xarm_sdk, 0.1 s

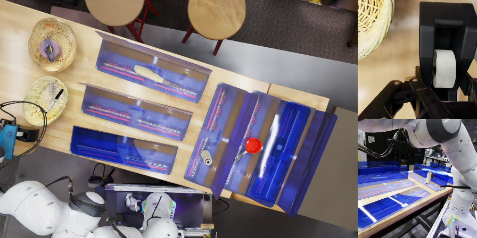R 423 625 48, -3 1 -100, -96 27 3, 52. Camera 650 -110 1101, -16 0 -99, 0 -100 0
arm.set_servo_cartesian([422.7, 624.8, 47.7, 178.1, 0.2, -105.4])
arm.set_gripper_position(507)

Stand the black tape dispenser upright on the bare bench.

arm.set_servo_cartesian([424.6, 630.9, 44.9, 180.0, -0.1, -106.9])
arm.set_gripper_position(108)
